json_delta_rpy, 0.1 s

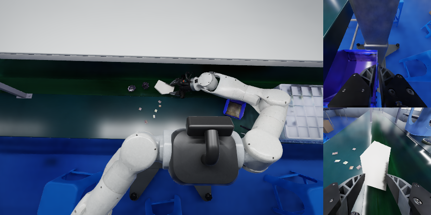R 378 72 65, 6 78 -62, 100 -3 5, 49. L -31 162 -54, 0 -59 -81, -100 -1 0, 3. Camera -9 135 1030, 26 0 -96, 3 -100 1

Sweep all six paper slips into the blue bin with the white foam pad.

{"right": {"position": {"x": 1.0, "y": 4.4, "z": -4.5}, "rotation": {"roll": -3.5, "pitch": -1.5, "yaw": 4.8}, "grip": 0.48}, "left": {"grip": 0.00}}
